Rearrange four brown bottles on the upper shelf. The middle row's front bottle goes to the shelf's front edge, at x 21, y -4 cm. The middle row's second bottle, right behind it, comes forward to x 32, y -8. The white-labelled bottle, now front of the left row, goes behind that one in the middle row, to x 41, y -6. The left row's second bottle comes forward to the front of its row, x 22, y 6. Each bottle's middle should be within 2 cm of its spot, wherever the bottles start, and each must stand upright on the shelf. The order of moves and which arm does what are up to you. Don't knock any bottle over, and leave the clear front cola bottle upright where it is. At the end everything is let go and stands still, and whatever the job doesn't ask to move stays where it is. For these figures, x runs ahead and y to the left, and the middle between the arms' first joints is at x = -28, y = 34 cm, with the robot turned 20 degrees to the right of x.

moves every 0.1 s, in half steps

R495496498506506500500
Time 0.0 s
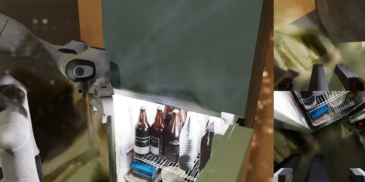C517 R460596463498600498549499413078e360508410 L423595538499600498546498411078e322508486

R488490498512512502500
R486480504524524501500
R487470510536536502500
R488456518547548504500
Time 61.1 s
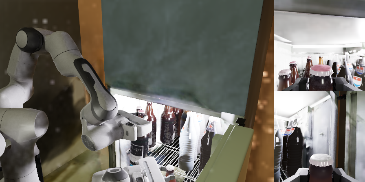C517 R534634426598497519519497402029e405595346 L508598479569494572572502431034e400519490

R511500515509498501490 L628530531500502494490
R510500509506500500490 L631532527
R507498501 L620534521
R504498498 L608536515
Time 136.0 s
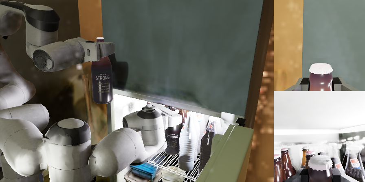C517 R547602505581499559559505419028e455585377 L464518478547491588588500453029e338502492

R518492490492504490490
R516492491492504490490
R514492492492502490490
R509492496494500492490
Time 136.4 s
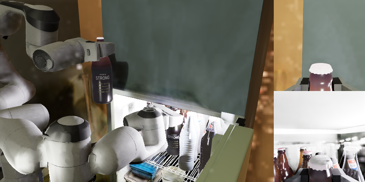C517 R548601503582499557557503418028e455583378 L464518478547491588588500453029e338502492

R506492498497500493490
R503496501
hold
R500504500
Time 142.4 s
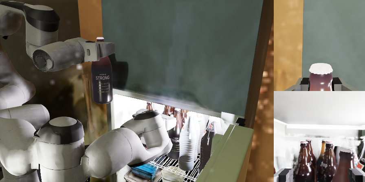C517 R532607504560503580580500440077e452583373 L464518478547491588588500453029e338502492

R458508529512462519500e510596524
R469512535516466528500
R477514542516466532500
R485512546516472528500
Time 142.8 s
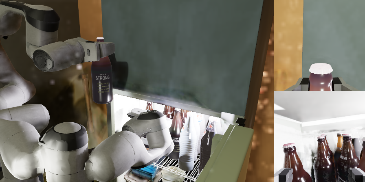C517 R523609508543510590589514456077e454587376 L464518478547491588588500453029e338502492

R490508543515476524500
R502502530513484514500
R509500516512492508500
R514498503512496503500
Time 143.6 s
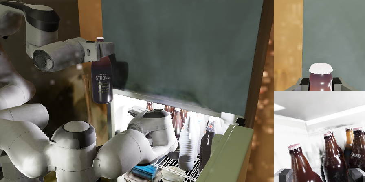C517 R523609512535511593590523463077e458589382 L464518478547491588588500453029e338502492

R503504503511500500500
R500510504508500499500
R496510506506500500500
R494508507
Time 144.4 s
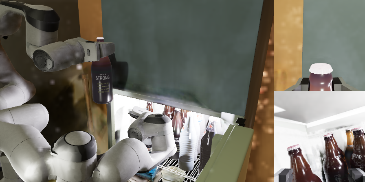C517 R523610513535506594590525465077e457596382 L464518478547491588588500453029e338502492

hold
hold
hold
hold
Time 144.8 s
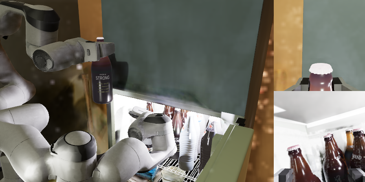C517 R523609513535506593590524465077e457596382 L464518478547491588588500453029e338502492

R494502500497494503500
R487502501496490506500
R482500510496486506500
R484500518496482506500
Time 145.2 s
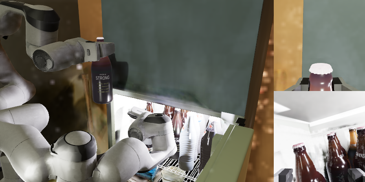C517 R520610513530507595592524469077e457596383 L464518478547491588588500453029e338502492

R489498535496480506500
R493500551496480506500
R498494568495480498500
R500490578494480492500
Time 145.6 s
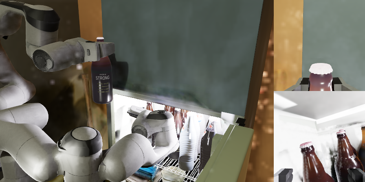C517 R518609518522508597594524477077e460596388 L464518478547491588588500453029e338502492

R501486575494482485500
R504484570495484483500
R505490552496488486500
R507494538495492489500
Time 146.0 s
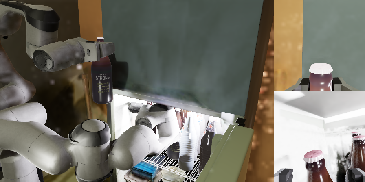C517 R517607529514509599597517485077e465595398 L464518478547491588588500453029e338502492

R509500520497496493500
R509502507498498494500
R509502501
R508500499
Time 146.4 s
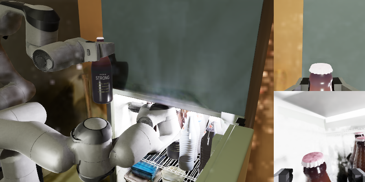C517 R517607531513510599598515486077e466595401 L464518478547491588588500453029e338502492

R506500500
R504500500
R503500503
R502498504
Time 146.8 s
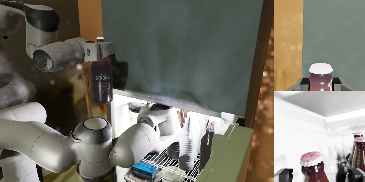C517 R518607531513510599598514486077e466595401 L464518478547491588588500453029e338502492

R502498504
hold
hold
hold
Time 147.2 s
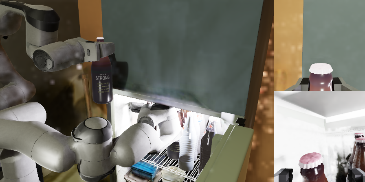C517 R518607532512510599598513486077e466594402 L464518478547491588588500453029e338502492

hold
hold
R499500498501500502460
R499500498501500502460
R499500498501500502460
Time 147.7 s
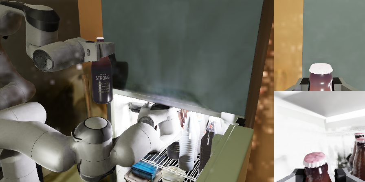C517 R518607532512510599598514487037e466594402 L464518478547491588588500453029e338502492

R502500499500500500461
R502500499501502502466
R502502499501502502466
R502502499501502502466
R502486499503502501490
R502470499504502500490
R502470499
R502470499
R502470499
R502470499
R502470499
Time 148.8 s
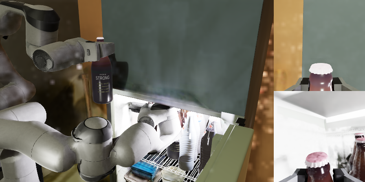C517 R518607531512510599598514487035e466594402 L464518478547491588588500453029e338502492

R500470500
R498470501
R496472500
R496474500
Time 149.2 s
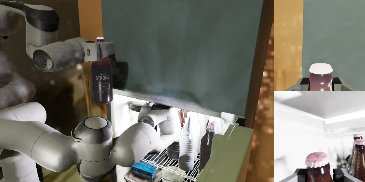C517 R518606531513509599598515486035e466594402 L464518478547491588588500453029e338502492

R494480500
R494486500
R494494500
R496500500
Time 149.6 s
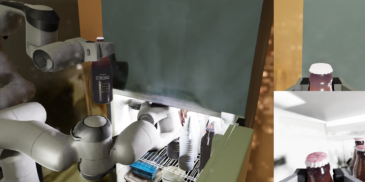C517 R518603532512508599598513487035e466593402 L464518478547491588588500453029e338502492

hold
R501504497
R502504499
R504504490
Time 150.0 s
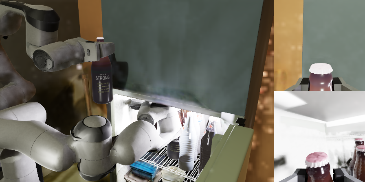C517 R518602531513508599598513487035e466593401 L464518478547491588588500453029e338502492

R505504481501504502490
R506506463503508501490
R506508448503510501490
R500508428503512503490
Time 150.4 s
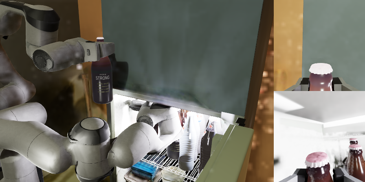C517 R519603527516508598598513483035e465593397 L464518478547491588588500453029e338502492

R493506416503512503490
R476504417503506503490
R460500421503500501490
R448500444501494502490
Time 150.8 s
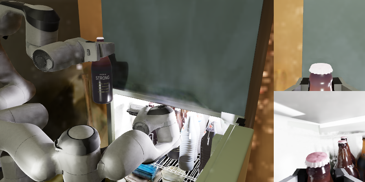C517 R517604513520508598597513479035e459594385 L464518478547491588588500453029e338502492

R437502464499488503490
R440502486499490503490
R446504501498492501490
R464500507
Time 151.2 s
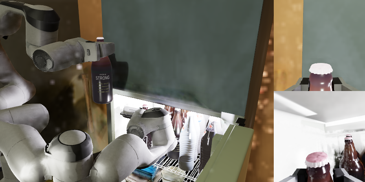C517 R509605510516508598598514483035e456594380 L464518478547491588588500453029e338502492

R482498508
R495496504
R503494501
R504494500
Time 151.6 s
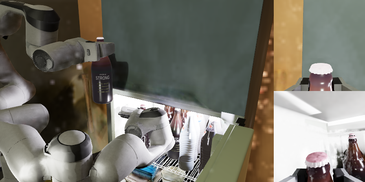C517 R507605510515508599598514484035e455594379 L464518478547491588588500453029e338502492

R504494500
R503494501
R502496499
hold
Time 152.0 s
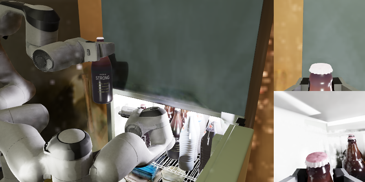C517 R507604510516509598598513483035e455593379 L464518478547491588588500453029e338502492

hold
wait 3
R502510504
R505520507
R505530507
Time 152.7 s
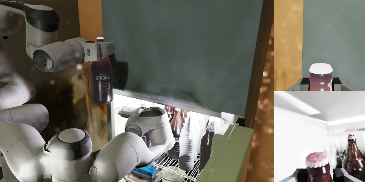C517 R507605510515509598598514483035e455593379 L464518478547491588588500453029e338502492

R505538507498500501490
R505542507e505518511
R506542508498500501490
R505542507497500499540
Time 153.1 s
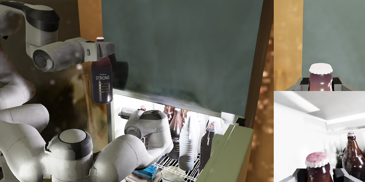C517 R507607510516509598597515483035e455593379 L464518478547491588588500453029e338502492

R505542507496500500540
R505542507495498498540
R504552505491498495520
R502560504490496496500
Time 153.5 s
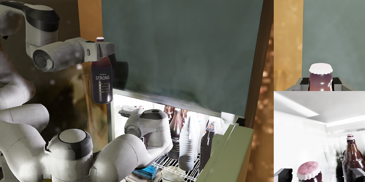C517 R508604511517507598597517482078e455593379 L464518478547491588588500453029e338502492

R502564504490496496500
R502560504490496498500
R502546504492498497500
R501522493495500493500
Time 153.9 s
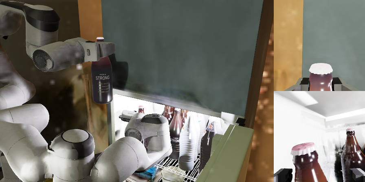C517 R508611511517511598597515482078e456594380 L464518478547491588588500453029e338502492

R500502480498502490500
R503488460499506483500
R504480442500512478500
R505474420503522477500
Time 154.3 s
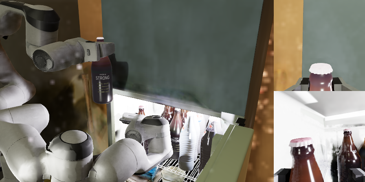C517 R510612508519511597598508480078e454594377 L464518478547491588588500453029e338502492

R504470403506532478500
R513474386509546481500
R518478373511554485500
R519482364514564487500
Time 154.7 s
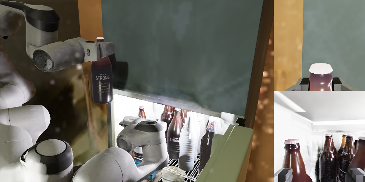C517 R515610492540508591591501460078e443594365 L464518478547491588588500453029e338502492

R520484361517570489500
R522484361517574489500e355502409 L504514498
R522480361514576487500e363482423 L505528496
R522482361515576489500 L512560488
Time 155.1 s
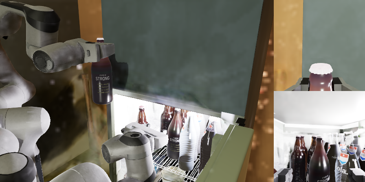C517 R523611470572502569569498428078e425595353 L464520478547491588588500453029e339502492

R522490361511574491500 L520586481500502500490
R518516353508570494500e398466458 L533626471500504500490
R518536347507566495500e406472468 L545656463500504500490
R518560358505554496500 L559678460500506500490
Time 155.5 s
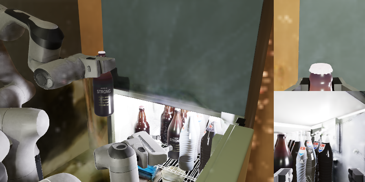C517 R530617447593499538538498407078e411595347 L466535475551491586586500449029e345502491

R519574370507542495500 L566688461502506499490
R519572401507530495500 L572688470502506499490
R524568423508522494500e485520500 L574686475501508497490
R522546449510514493500e497518503 L577680483501510497490
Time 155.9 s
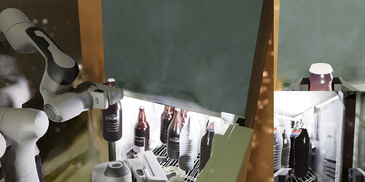C517 R533632430598501522522495403078e405596346 L476563470558491581581501442029e364504488

R520528470512508493500 L581674487499510498490
R513504490512504493500 L589660499499510498490
R510490502512502493500 L600648510499510498490
R507482510512500493500 L613622526497508497490
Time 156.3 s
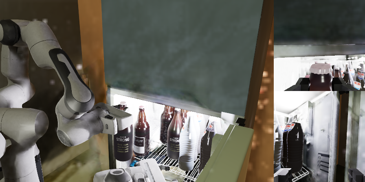C517 R535637426598501519519495402078e406596346 L488587470567491573574503433029e385510487

R503478512512500493500 L621602540495506498490
R503478512514500492500 L625574554495502498490
R502478510514502492500 L624552563
R501480508510502493500e501504502 L616538564496496495490
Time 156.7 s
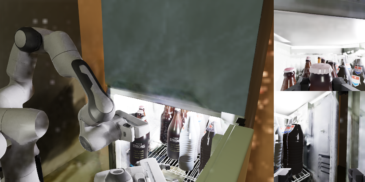C517 R535636427598499519519498402078e406596346 L507598479571492570570502429029e398518490

R499482509508500494500e500504500 L609532563496494495490
R499486507505500496500 L593530552497494497490
R497490503 L581530544497494499490
R498494501 L565530531499494498490
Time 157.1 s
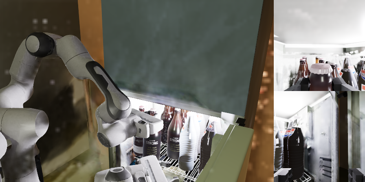C517 R536634428598497519519500402078e407596347 L521600489571492570570501428029e405523493

R497498499 L553528523500492500490
L534524509500492500490
R497500497 L520522500498494501490
R498500496 L510520493
